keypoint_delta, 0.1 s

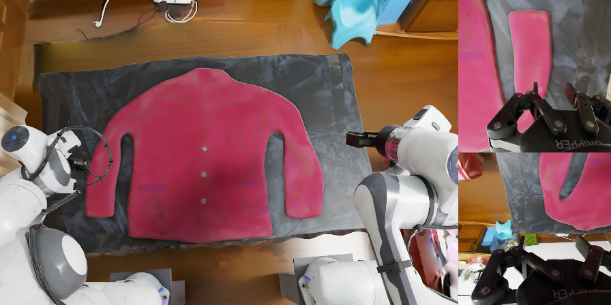R 350 812 316, -5 87 49, -100 -3 -6, 88. L -500 1094 303, 1 100 6, -100 1 5, 53. Camera 1223, 0 95 31, 100 0 0

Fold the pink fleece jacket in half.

L487550519500500489491502484
